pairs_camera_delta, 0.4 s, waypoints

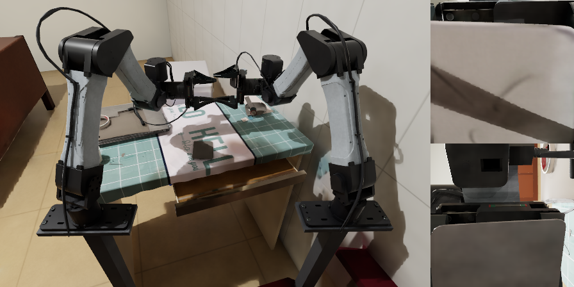R 8 -188 808, -100 2 -1, 0 80 60, 85. L -10 -174 789, 100 -1 3, 1 -80 -61, 67. Camera 521, 1 -79 -62

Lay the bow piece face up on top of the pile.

R: position x=+43 y=+1 z=+1 rotation rx=-0.1 ry=+0.0 rz=+0.0 grip=+1 | L: position x=-15 y=+16 z=-2 rotation rx=-0.7 ry=-4.6 rz=+6.2 grip=-5
